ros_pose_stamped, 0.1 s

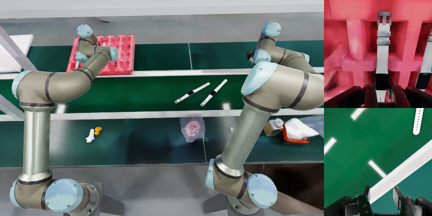R 719 -580 123, 17 -17 -97, 70 72 0, 45. L 901 406 46, 34 2 -94, -2 100 1, 23. Camera -99 -4 1026, 51 0 -86, -2 -100 -1
right_pose: {position: {x: 0.7189, y: -0.5797, z: 0.1227}, orientation: {x: 0.372, y: 0.920, z: -0.048, w: 0.113}}
right_gripper: {position: 0.0451}
left_pose: {position: {x: 0.9009, y: 0.4056, z: 0.0463}, orientation: {x: -0.010, y: 0.985, z: 0.007, w: 0.173}}
left_gripper: {position: 0.0226}

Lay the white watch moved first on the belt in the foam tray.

right_pose: {position: {x: 0.7190, y: -0.5798, z: 0.1230}, orientation: {x: 0.372, y: 0.920, z: -0.048, w: 0.113}}
right_gripper: {position: 0.0446}
left_pose: {position: {x: 0.9012, y: 0.4055, z: 0.0455}, orientation: {x: -0.010, y: 0.985, z: 0.006, w: 0.173}}
left_gripper: {position: 0.0040}
